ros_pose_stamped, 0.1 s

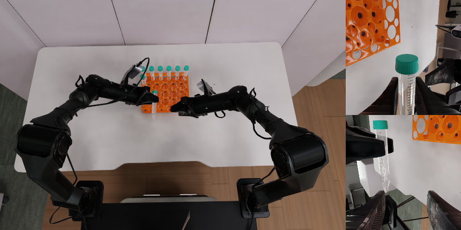R 290 -37 173, 1 84 -54, -2 -54 -84, 45. L 338 49 160, 0 -83 -56, -4 -56 83, 16. Camera 34 -9 921, 30 -1 -95, -2 -100 1
right_pose: {position: {x: 0.2902, y: -0.0369, z: 0.1729}, orientation: {x: -0.877, y: 0.011, z: -0.002, w: 0.481}}
right_gripper: {position: 0.0451}
left_pose: {position: {x: 0.3379, y: 0.0493, z: 0.1601}, orientation: {x: 0.882, y: -0.020, z: 0.009, w: 0.470}}
left_gripper: {position: 0.0160}

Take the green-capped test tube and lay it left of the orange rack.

right_pose: {position: {x: 0.2863, y: -0.0862, z: 0.1811}, orientation: {x: -0.911, y: 0.021, z: -0.029, w: 0.410}}
right_gripper: {position: 0.0464}
left_pose: {position: {x: 0.3450, y: 0.1236, z: 0.1563}, orientation: {x: 0.931, y: -0.016, z: 0.007, w: 0.364}}
left_gripper: {position: 0.0015}
